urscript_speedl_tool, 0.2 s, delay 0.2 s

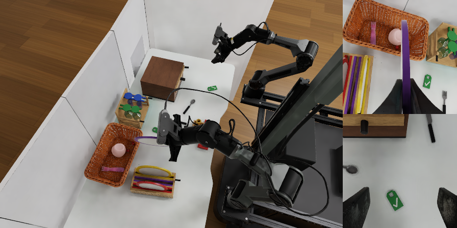R 230 867 880, -51 85 15, 29 0 96, 68. L -35 765 356, -63 73 25, 10 -25 96, 6. Camera 1107, 0 85 52, 100 0 0

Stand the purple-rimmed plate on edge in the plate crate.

speedl(in_tool([0.000, 0.000, 0.000, 0.00, 0.00, 0.00]), a=5) # right
rq_move(83) # right
speedl(in_tool([-0.005, -0.102, -0.028, 0.22, 0.00, 0.17]), a=5) # left
rq_move(255) # left
